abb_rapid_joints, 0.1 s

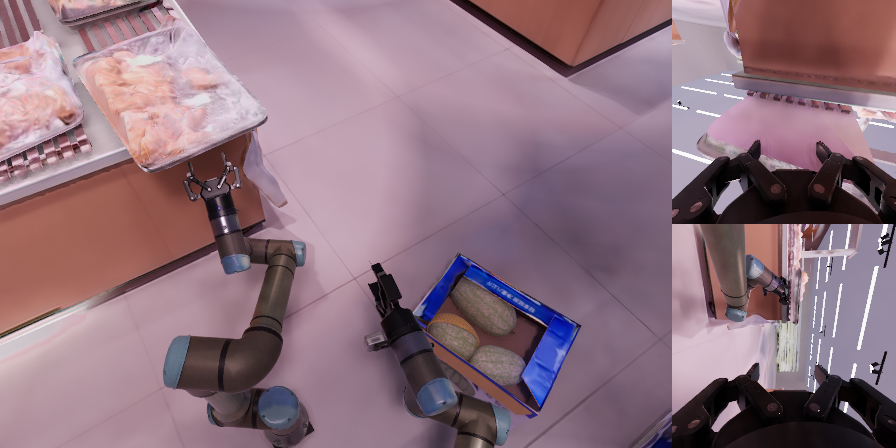R joints 126 -84 87 -183 -47 90, 319 326 665, 17 98 0, -1 0 100, 87. L joints 144 -91 109 -233 -70 10, 122 853 695, 17 83 53, -97 24 -6, 87. Camera -21 -76 1600, 30 50 -82, 85 -52 -1
T_ROB_R: MoveAbsJ [126.4,-84.0,86.6,-182.8,-46.8,90.3], vmax, fine, tool0;
T_ROB_R: g_MoveTo 87.4;
T_ROB_L: MoveAbsJ [143.8,-91.2,108.7,-232.7,-70.0,10.5], vmax, fine, tool0;
T_ROB_L: g_MoveTo 87.2;

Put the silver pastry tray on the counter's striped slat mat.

T_ROB_L: MoveAbsJ [127.4,-104.5,111.8,-215.9,-47.7,19.7], vmax, fine, tool0;
T_ROB_L: g_MoveTo 87.5;
